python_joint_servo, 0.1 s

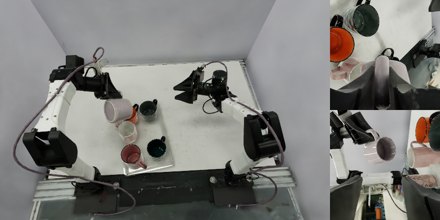R joints 9 92 53 25 -63 78, 344 -79 249, 29 95 -10, -2 -10 -99, 57. L joints 0 94 93 -64 48 -2, 332 182 261, 28 -74 -61, -27 -67 69, 16. Camera -139 -7 919, 51 -2 -86, -5 -100 -1
right.servo_j([0.157, 1.614, 0.932, 0.439, -1.095, 1.354])
right.gripper.move(0.057)
left.servo_j([0.007, 1.647, 1.617, -1.119, 0.843, -0.032])
left.gripper.move(0.016)

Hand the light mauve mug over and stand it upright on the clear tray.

right.servo_j([0.165, 1.659, 1.008, 0.355, -1.169, 1.288])
left.servo_j([-0.086, 1.586, 1.533, -0.738, 1.010, -0.341])
left.gripper.move(0.000)
